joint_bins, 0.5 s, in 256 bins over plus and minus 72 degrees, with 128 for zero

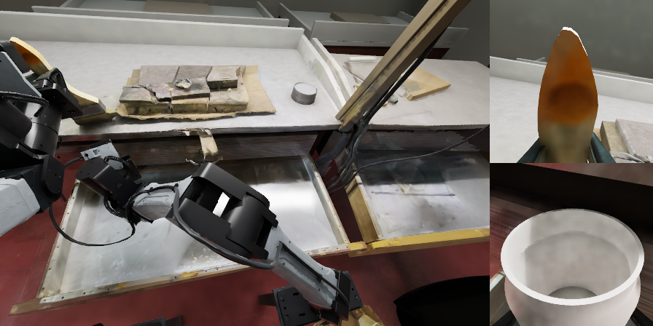R joints 56 143 98 23 28 11, 433 266 133, 85 42 -32, 43 -90 -2, 54. L joints 7 85 49 41 1 -8, 469 281 378, 99 9 10, 8 -99 14, 25. Camera 45 0 629, 55 -20 -81, -20 -97 10

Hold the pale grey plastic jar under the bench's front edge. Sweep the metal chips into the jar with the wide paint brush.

128 128 128 128 128 128 34 128 128 128 127 128 128 0
